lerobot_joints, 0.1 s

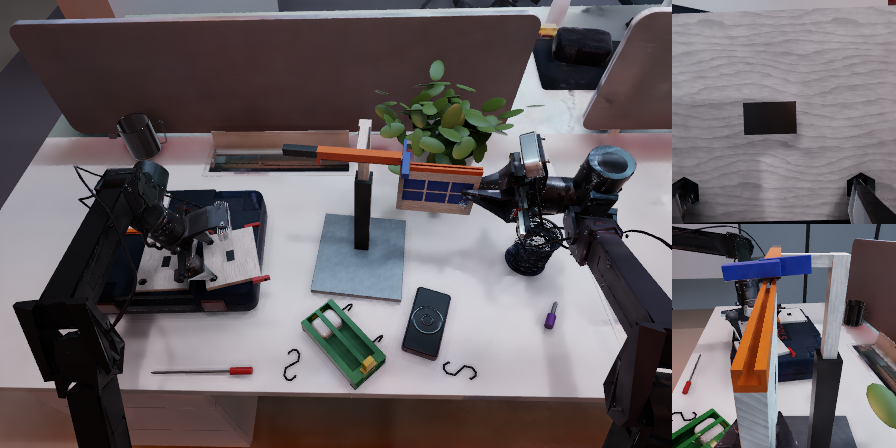R joints -8 116 95 32 -91 8, 480 -176 294, 9 100 -2, 100 -9 0, 11. L joints 6 127 121 -78 22 79, 460 293 109, 12 -37 -92, -96 -29 0, 74. Camera 4 -4 815, 61 6 -79, 5 -100 -3
{"right_j1.pos": -7.8, "right_j2.pos": 116.4, "right_j3.pos": 94.8, "right_j4.pos": 32.4, "right_j5.pos": -90.8, "right_j6.pos": 8.5, "right_grip.pos": 13, "left_j1.pos": 5.9, "left_j2.pos": 127.0, "left_j3.pos": 121.1, "left_j4.pos": -78.0, "left_j5.pos": 22.2, "left_j6.pos": 78.9, "left_grip.pos": 84}

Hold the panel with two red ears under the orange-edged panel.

{"right_j1.pos": -7.8, "right_j2.pos": 116.4, "right_j3.pos": 94.8, "right_j4.pos": 32.5, "right_j5.pos": -90.8, "right_j6.pos": 8.6, "right_grip.pos": 0, "left_j1.pos": 6.6, "left_j2.pos": 125.2, "left_j3.pos": 118.9, "left_j4.pos": -80.8, "left_j5.pos": 22.6, "left_j6.pos": 86.0, "left_grip.pos": 76}
